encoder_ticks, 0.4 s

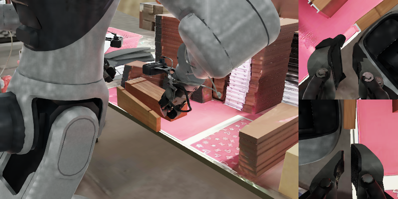R joints -104 -25 64 -127 -66 -35 34, 181 -150 78, 4 56 -83, 100 -8 0, 7. L joints 131 -70 -84 -136 84 -24 -49, 196 161 101, 41 -37 -83, -66 -75 0, 7. Camera -411 -757 478, 60 70 -39, 75 -66 0
870,1758,2779,608,1296,1647,2437,7,3540,1253,1090,498,2999,1775,1496,7

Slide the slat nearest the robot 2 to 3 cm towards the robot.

821,1819,2827,599,1308,1657,2342,54,3593,1264,1051,470,2990,1766,1569,54
